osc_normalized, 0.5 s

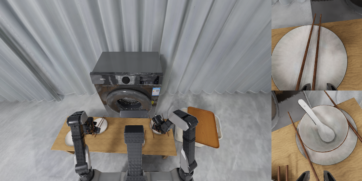R 274 -195 428, 29 6 -96, -35 -92 -16, 14. L 300 378 389, 36 -3 -93, -18 -98 -3, 17. Camera -90 -29 1393, 66 2 -75, 0 -100 -3

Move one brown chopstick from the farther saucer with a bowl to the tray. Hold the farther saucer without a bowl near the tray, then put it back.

[-0.047, 0.448, -0.019, -0.146, 0.147, 0.084, 0.69, -0.318, 0.305, -0.095, -0.199, 0.294, 0.189, 0.63]
